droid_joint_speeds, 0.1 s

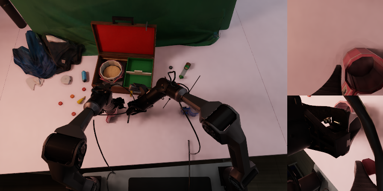R joints 37 126 -91 56 55 -14, 300 112 75, -18 70 -69, 20 -66 -72, 23. L joints -14 103 -62 6 46 -30, 337 210 47, 15 2 -99, 19 -98 0, 73. Camera -2 56 903, 42 -1 -91, -7 -100 -2

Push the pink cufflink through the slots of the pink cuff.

[0.00, -0.01, 0.00, 0.00, 0.00, 0.00, 0.84, 0.00, 0.07, 0.03, 0.01, -0.09, -0.02, 0.26]
